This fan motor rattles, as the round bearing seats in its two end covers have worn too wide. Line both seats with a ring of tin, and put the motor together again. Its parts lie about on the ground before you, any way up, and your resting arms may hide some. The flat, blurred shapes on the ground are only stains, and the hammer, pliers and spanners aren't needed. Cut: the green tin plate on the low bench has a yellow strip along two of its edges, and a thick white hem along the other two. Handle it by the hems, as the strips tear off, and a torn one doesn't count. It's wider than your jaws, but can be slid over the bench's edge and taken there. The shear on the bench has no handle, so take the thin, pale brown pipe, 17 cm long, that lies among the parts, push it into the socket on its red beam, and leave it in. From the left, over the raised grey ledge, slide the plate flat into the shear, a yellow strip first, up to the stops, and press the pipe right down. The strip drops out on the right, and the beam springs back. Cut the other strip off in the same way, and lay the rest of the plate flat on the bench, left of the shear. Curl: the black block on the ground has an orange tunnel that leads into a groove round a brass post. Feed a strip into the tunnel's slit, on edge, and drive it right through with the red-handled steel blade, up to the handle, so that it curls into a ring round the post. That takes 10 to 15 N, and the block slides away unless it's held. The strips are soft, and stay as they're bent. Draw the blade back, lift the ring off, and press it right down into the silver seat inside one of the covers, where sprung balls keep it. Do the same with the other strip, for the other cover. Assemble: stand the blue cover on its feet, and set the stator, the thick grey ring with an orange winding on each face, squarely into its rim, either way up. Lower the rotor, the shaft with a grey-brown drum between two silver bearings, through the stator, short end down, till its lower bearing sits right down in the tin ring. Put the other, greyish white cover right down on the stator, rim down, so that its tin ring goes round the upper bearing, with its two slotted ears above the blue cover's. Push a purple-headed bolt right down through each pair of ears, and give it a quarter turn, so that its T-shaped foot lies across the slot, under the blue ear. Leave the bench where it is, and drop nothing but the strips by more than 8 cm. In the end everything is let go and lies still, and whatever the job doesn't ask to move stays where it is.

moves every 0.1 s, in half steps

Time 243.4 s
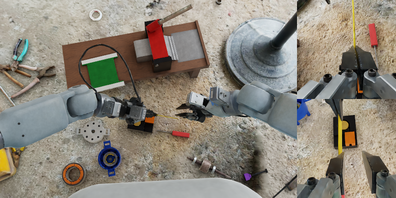C573 R525754312434575510518503598023e630648257 L507759313576565501480525405002e390660265

R479514488506498498500 L487514517482496505499e515510511
R484518495502500498500 L489512511486498505499e512510505
R488516499502500498500 L493510508486498503499
R492512495 L497506508492498501499
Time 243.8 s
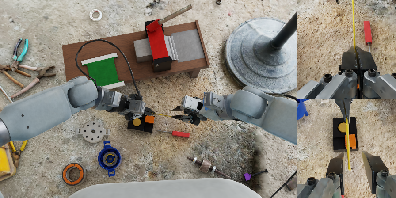C573 R522757312435575512517500598023e629650257 L506761314575566494480514403002e393662267

R498508498e498510494 L491508507490498503499
R500504498e499508492 L492510505482498503499
L491512511480498505499
L491510511488498505499
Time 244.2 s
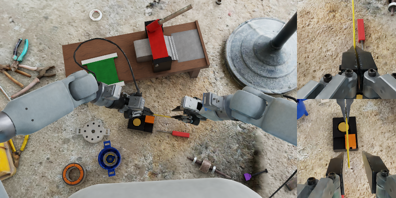C573 R522757312435575512518500598023e629651256 L505763314573567486481501402002e396662269

L495504512
L498500506
hold
hold
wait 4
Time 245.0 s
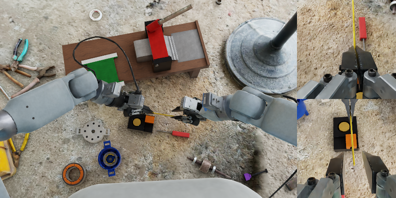C573 R522757311435575511517500598023e629651257 L504764315573567486481501402002e397662270

hold
R494512502
R488520503502498500500
R488522503
R492518501
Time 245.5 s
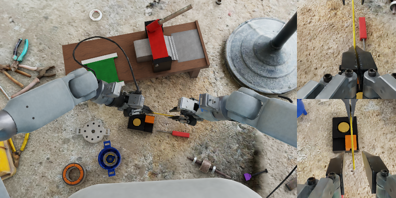C573 R520761312435575511516499599023e627654258 L504764315573567486481501402002e397662270

R496512500
R494510500
R492512501
R490512501
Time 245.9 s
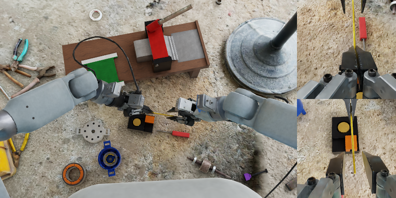C573 R518763312435575511517499599023e626655259 L504764315573567486481501402002e397662270

R492512501
R494508502
R498504500
hold
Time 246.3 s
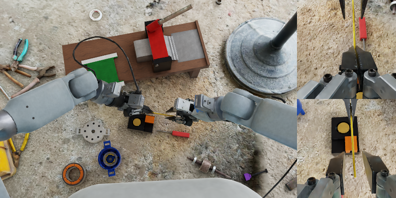C573 R517764312435575511517499599023e625656259 L504764315573567486481501402002e397662270

hold
hold
R502500500500500500476
R502500500500500500476
R500500500500500500486
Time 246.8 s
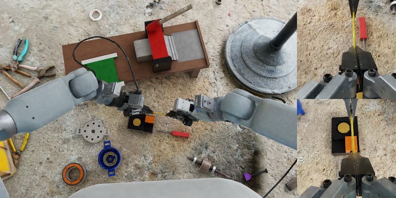C573 R517764312435575511516499599001e625656259 L504764315573567486481501402002e397662270

hold
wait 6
L500502500500500500523
L500502500500500500523
L500500498500500500518
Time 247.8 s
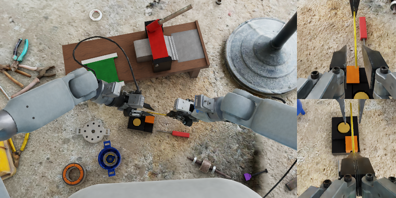C573 R517764312435575511516499599001e625656259 L504764315573567486481501402021e397662270

L500500498500500500506
hold
hold
hold
hold
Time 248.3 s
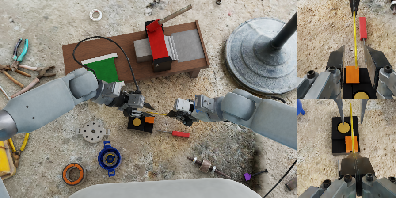C573 R517764312435575511516499599001e625656259 L504764315573567486481501402024e396662270

L472496502500500500540
L442494504500500500540
R510522499 L440522504500500500540
R518542497 L458550501500500500537
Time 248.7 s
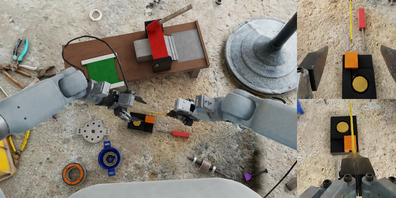C573 R518766312435575512516499599001e624657259 L495765316573567487481501402071e394661268

R523556492 L462568493498500500525
R514536495 L475548492498500502513
R514536495 L471552490
R514540497 L471556490
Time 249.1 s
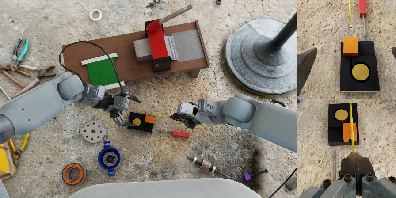C573 R521774312435575512516499599001e623660259 L491774316574566487481502402089e397665267

R519546493 L463564487
R516538495 L469554488e519528491
R512534495 L483530491e511518491
R510530495 L496508498
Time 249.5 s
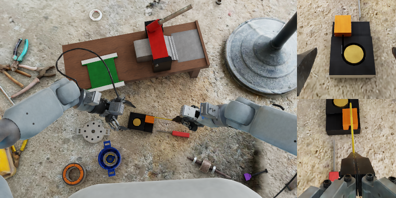C573 R524782311435575512516499599001e621662259 L486783314573567486481500402089e400669266

R510526497
R508522497
R506518496
R504516496
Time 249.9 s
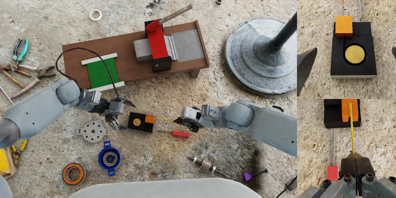C573 R526785311435575512517499599002e620664259 L486783315573567486481500402089e400669266

R506516496500502498499
R504516496
R504514494
R502508498
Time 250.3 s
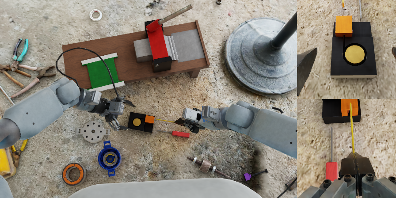C573 R527788311436576512518499598002e619665259 L486783314573567486481500402089e400669266

R500504498
R498502498
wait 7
R496520500 L500524500
R494536502 L500544500
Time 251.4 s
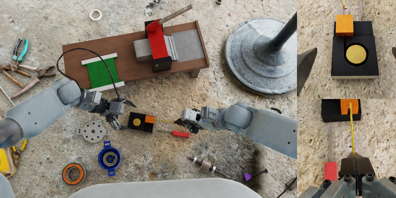C573 R526790311435575512517499598002e618666259 L487785315573567486481501402089e402671267

R496540500 L496550498
R502524500 L490532499
R504510500 L490526497
L494524498
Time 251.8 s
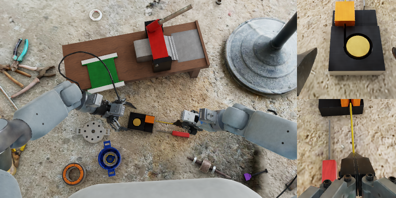C573 R526795310436576512517499598002e616669260 L486791315573567487481501402089e407674267

L498526496
L496522498
L494520496
L494518496
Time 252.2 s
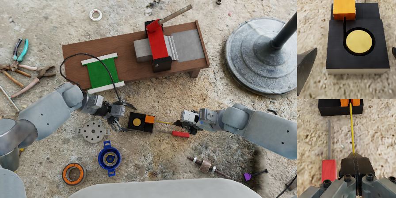C573 R526795310436576512517499598002e616669260 L486795315573567487481501402089e410677268

L496520496
L496518496
L496514496
L496508498e505510492
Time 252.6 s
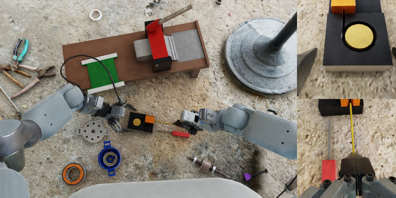C573 R526795310436576512517499598002e616669260 L486798314573567486481501402089e413678268

L498504498e503508492
L502498502500498498460
L500498502500498500460
L498500500500498500460
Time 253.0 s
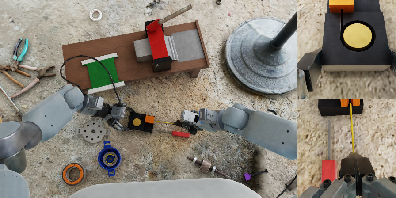C573 R526795310436576512517499598002e616669260 L486798314573567486481501402070e413679267

L498500500500500500460
L498500500500500500460
L498500502500500500460
hold
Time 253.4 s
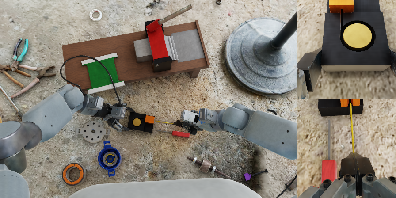C573 R526795310436576512517499598002e615669260 L486798314573567486481501402070e413679267

hold
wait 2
R496500502 L494504498
R492500501 L490508493
R494500502 L490508493
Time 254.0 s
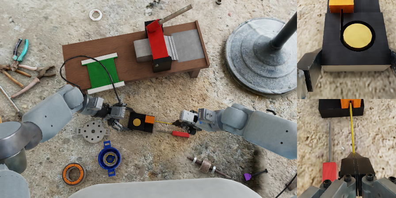C573 R525795310436576512517499598002e615669260 L486798314574566486481501402070e413679267

R496500502 L489512491
R496498502 L485514489
R496498502 L485516489
R494498504 L485514489
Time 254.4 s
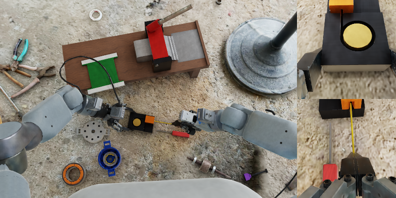C573 R524795310436576512517499598002e615669260 L486798314574565487481502402070e413679266

R492498503 L485514489
R494498504 L485514489
R498498504 L485514489
R498496504 L485514489
R500498504 L485514489
R500498504 L485514489
L485514489
L485514489
L485514489
L485514489
L485514489
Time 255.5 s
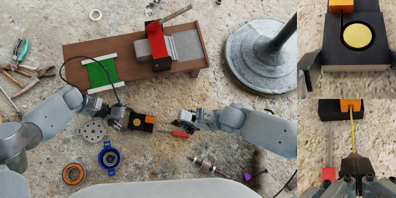C573 R523795311436576512517499598002e614670261 L486798314574565487481502402070e414680266

L485514489
L485514489
R490500501 L485514489
R482500503 L485514489
R478498504 L485514489
R480500505 L485514489
